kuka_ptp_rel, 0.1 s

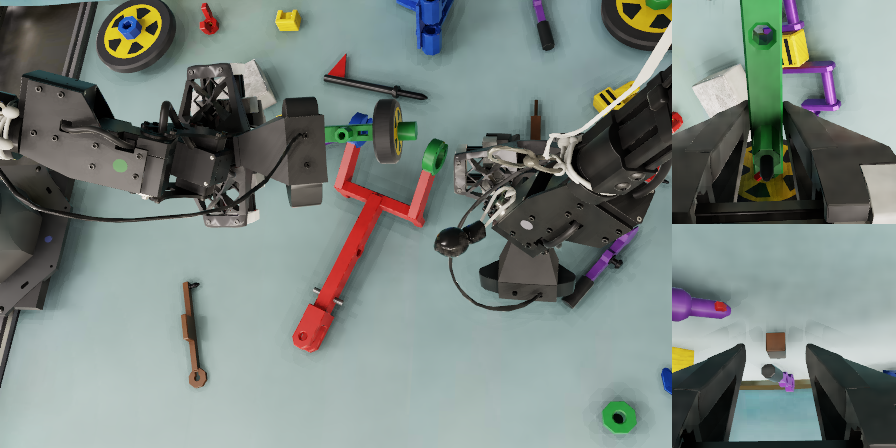R joints 8 13 47 -56 56 -37, 109 -200 23, 71 -3 -71, 4 100 1, 32. L joints -6 11 15 34 71 -20, 76 81 127, 56 1 -83, -83 0 -56, 16. Camera -244 -205 707, 34 29 -89, 10 -96 -27

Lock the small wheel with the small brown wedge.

R: GRIP(30.9)
L: GRIP(0.0)
